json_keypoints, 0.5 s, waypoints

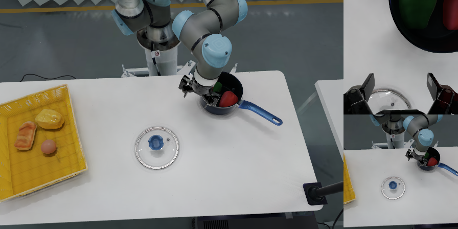R 352 358 122, 0 -12 -99, 0 99 -12, 82. Camera 781 494 895, -39 -22 -90, -46 89 -1
{"arm": {"points": [352.0, 372.6, 241.5, 351.7, 307.2, 128.7, 352.0, 408.1, 116.0]}}

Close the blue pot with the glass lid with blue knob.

{"arm": {"points": [551.3, 291.1, 198.5, 551.1, 239.1, 78.4, 551.5, 343.6, 78.6]}}
